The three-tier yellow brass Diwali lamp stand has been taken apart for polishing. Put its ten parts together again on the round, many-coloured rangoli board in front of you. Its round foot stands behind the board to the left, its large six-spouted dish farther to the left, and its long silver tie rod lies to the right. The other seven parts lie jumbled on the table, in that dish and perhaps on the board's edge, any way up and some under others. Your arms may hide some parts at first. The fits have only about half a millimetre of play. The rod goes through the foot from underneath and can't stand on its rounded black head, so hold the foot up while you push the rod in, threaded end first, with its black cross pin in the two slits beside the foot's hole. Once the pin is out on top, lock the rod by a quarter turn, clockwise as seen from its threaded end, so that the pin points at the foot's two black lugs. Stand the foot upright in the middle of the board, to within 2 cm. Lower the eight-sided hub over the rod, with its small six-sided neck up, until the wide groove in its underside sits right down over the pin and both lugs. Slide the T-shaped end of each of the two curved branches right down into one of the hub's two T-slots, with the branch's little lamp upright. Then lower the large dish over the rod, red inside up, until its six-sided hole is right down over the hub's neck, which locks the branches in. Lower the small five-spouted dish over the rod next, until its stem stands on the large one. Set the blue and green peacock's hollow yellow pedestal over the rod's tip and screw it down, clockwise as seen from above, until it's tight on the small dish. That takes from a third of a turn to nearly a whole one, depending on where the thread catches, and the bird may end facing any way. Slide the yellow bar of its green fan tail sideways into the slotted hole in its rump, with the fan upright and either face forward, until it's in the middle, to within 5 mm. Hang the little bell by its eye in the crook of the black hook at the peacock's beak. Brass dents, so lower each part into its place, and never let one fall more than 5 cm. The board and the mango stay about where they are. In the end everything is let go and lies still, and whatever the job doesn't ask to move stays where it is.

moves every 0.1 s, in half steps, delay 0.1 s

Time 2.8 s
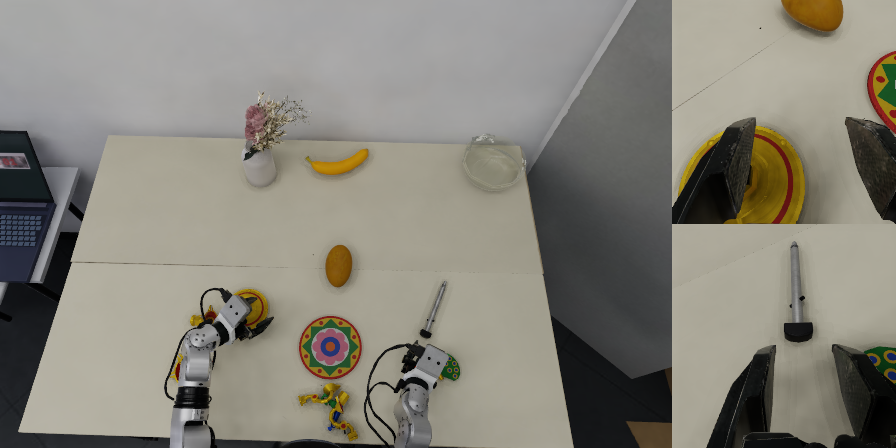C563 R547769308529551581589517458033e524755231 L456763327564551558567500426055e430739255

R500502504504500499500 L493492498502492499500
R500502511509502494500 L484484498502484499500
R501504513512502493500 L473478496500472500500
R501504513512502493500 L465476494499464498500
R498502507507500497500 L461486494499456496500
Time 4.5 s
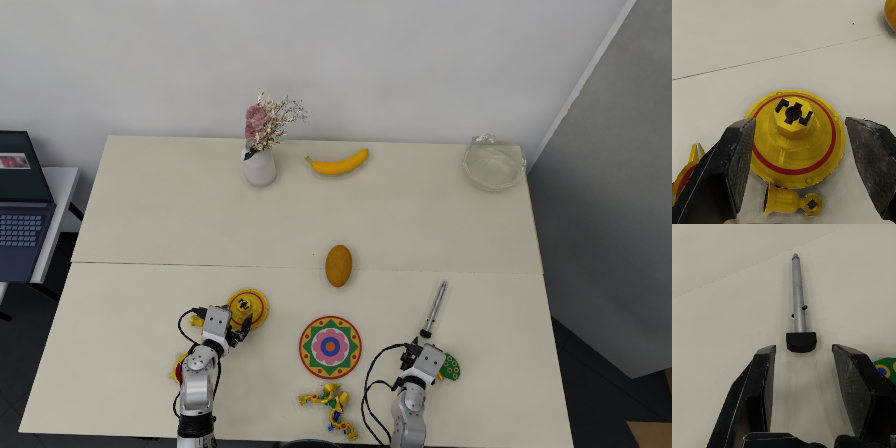C563 R547769310532544584589516458033e524755229 L441762325528550582595499468055e432747246

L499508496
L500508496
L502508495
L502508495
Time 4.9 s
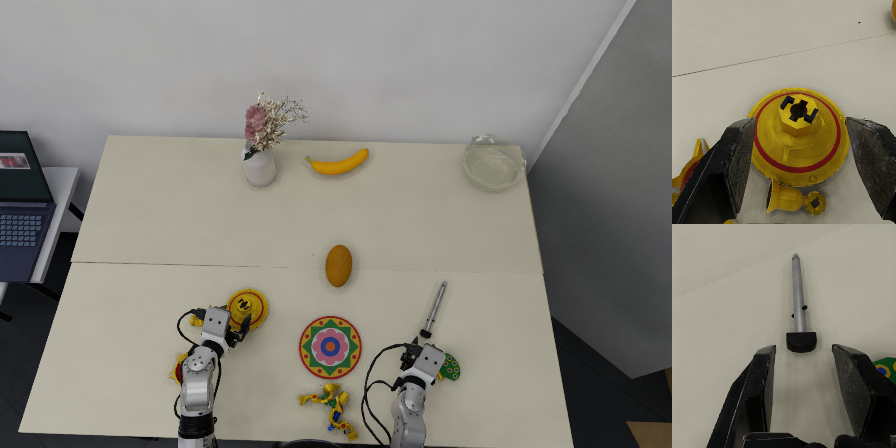C563 R547769310532544584589516458033e524755229 L441762325526550583595500470055e433747245

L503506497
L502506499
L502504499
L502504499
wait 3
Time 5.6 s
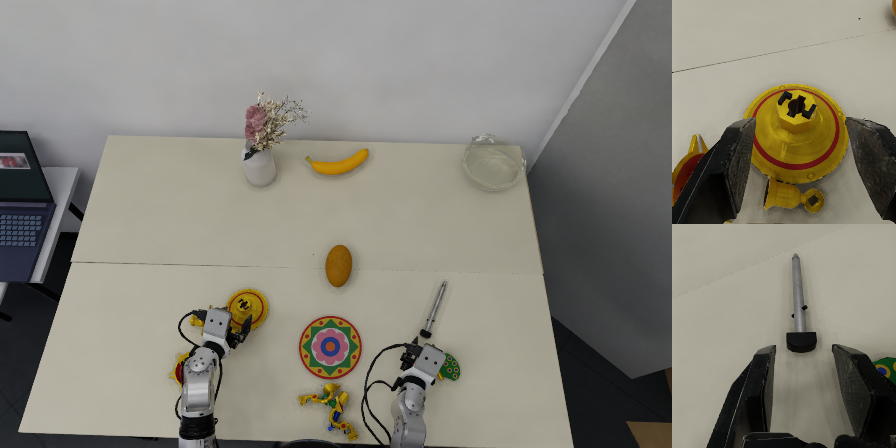C563 R547769310532544584589516458033e524755229 L441763325526550582595500470055e433747245

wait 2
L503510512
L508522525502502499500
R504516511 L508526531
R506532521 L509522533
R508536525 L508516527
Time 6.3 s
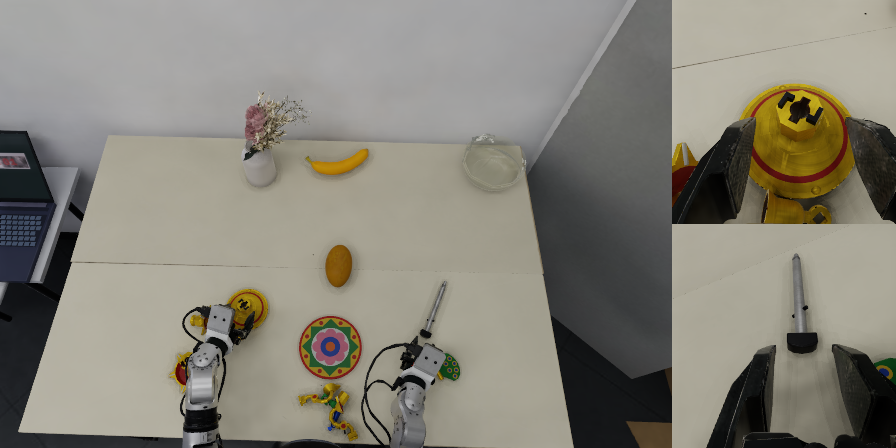C563 R547771311531544584589516458033e524755230 L442767328527550582595499470055e434747247

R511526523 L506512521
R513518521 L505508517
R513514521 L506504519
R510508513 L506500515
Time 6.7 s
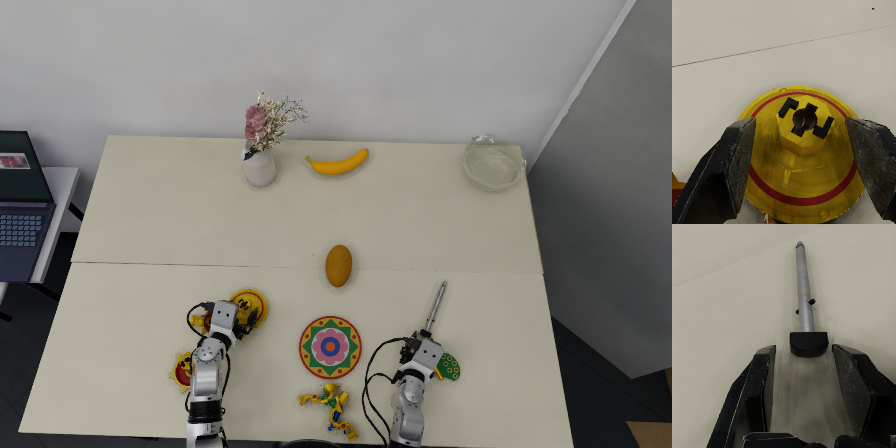C563 R547775315531544584590516459033e525755233 L443770332527551582595499470055e436747250

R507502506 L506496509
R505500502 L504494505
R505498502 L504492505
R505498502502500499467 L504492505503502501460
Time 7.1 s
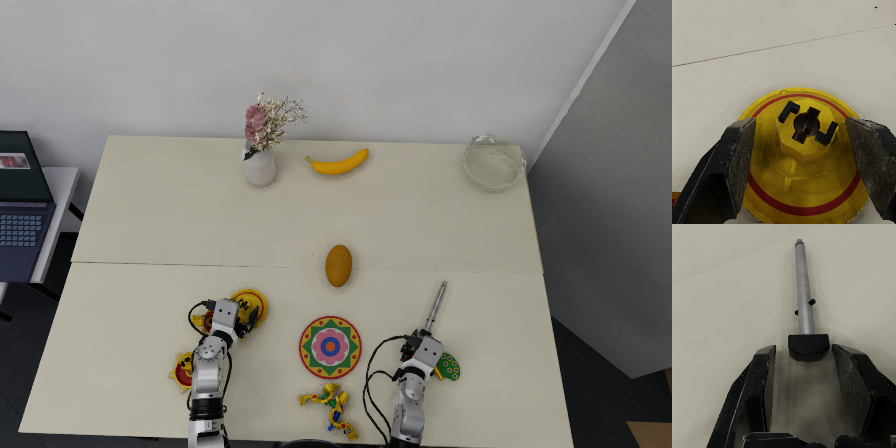C563 R548776316531544584590516459033e525755234 L443771332527551582595499470055e436747251

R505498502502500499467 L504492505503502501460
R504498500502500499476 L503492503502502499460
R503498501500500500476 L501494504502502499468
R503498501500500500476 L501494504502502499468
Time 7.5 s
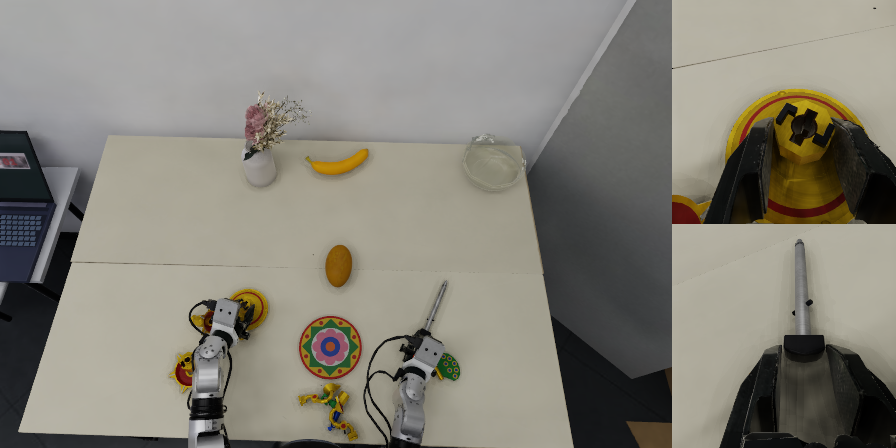C563 R548776316531544584590516459025e525755234 L443771333527551582595499469032e436747251

L499494503503500501468
R500488500 L499486503
R498480501 L499476503
R498464501 L501462502
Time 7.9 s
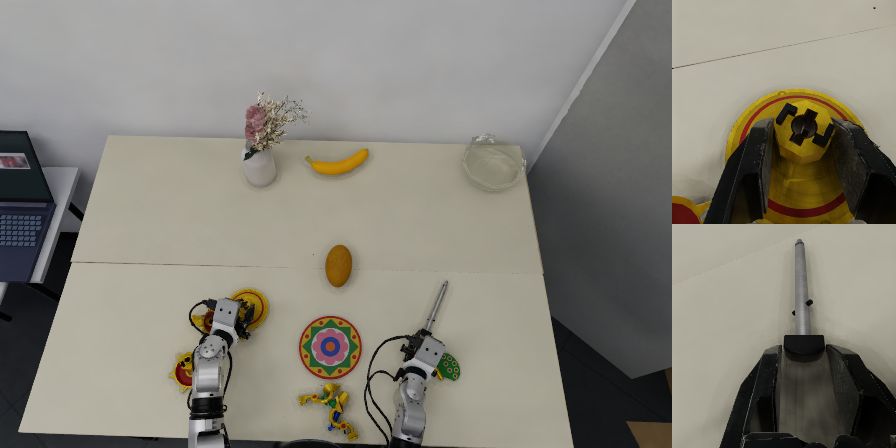C563 R549776316531544584590516459025e526755234 L443771333527551582595499469032e436746251

R499454503 L499446503
R498448501 L501436504
R499446498 L500432506
R499464498 L500452504
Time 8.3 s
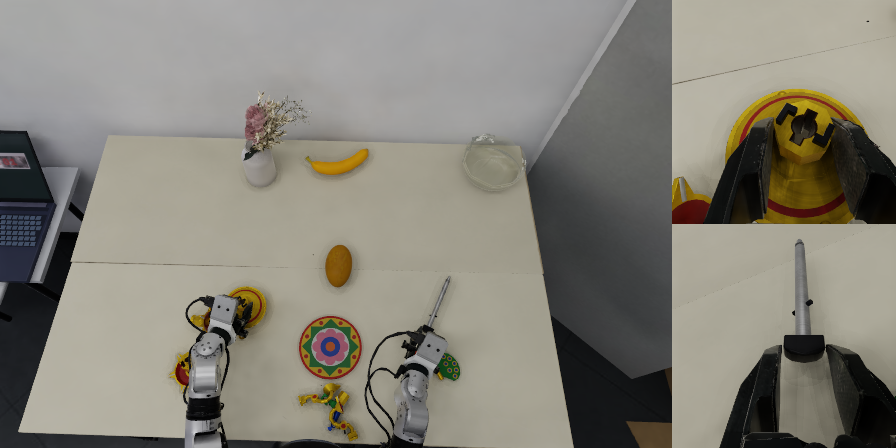C563 R549768317531544584590515459025e526755236 L443764332526552581595500469032e435745252

R499484498 L500472504
L499486503
L500486504
L500486504
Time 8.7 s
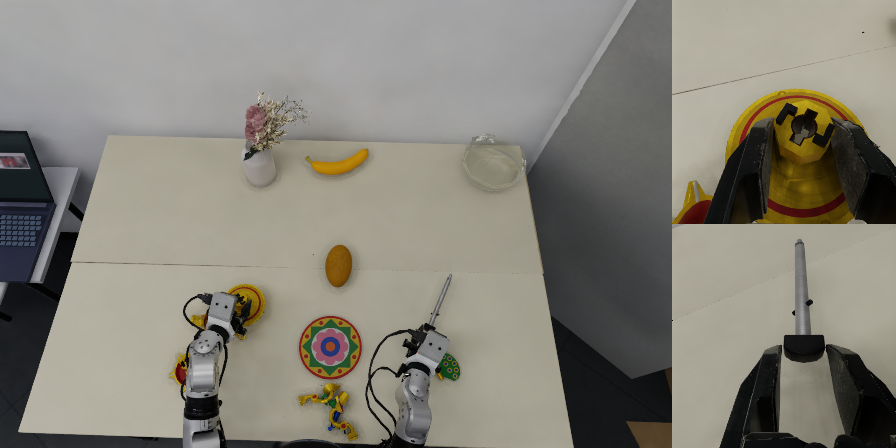C563 R549765316531544584590515459025e526754237 L443761332526552581595500469032e434744253

L498486505
L500488504
L500490504
L501494502
